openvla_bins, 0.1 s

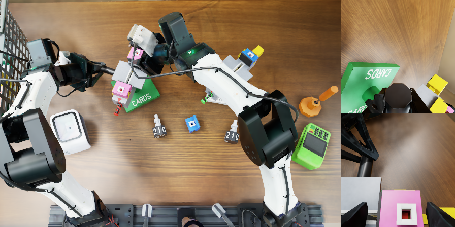R -99 -171 855, -76 -8 64, 33 -90 28, 60. L -219 -141 898, 56 -28 78, 23 -85 -47, 20. Camera 906, -1 -30 -95

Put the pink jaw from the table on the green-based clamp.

133 130 120 128 129 131 153 128 128 128 128 128 128 35
